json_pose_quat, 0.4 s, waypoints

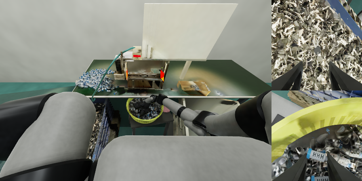R 442 32 -82, -33 48 -82, 87 49 -7, 31. L 281 527 -35, 33 -35 -88, -70 -71 2, 42. Base. Camera 64 58 588, 69 1 -72, 1 -100 0
{"right": {"position": [0.442, 0.032, -0.082], "rotation": [0.277, -0.488, -0.818, -0.125], "gripper": 0.031}, "left": {"position": [0.281, 0.527, -0.035], "rotation": [0.101, 0.897, -0.367, 0.223], "gripper": 0.042}, "base": [0.000, 0.000, 0.000]}

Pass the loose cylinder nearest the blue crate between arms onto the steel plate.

{"right": {"position": [0.441, 0.025, -0.012], "rotation": [0.263, -0.387, -0.851, -0.237], "gripper": 0.001}, "left": {"position": [0.322, 0.401, 0.034], "rotation": [0.306, 0.867, -0.313, 0.238]}}
